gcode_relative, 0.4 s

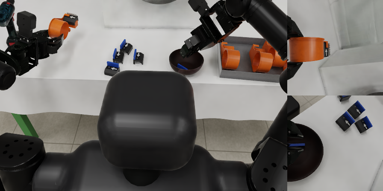R 558 -131 82, 24 50 -83, 66 -71 -24, 19. L 622 375 108, 96 -21 -20, -25 -96 -16, 47. Camera -216 -22 685, 68 5 -74, 5 -100 -2

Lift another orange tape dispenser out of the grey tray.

T1 G91 G1 X-1.0 Y-51.6 Z20.1 A-3.8 B0.7 C-13.0 S64.8
T2 G91 G1 X13.4 Y49.9 Z-6.3 A-1.9 B1.1 C7.2 S0.7
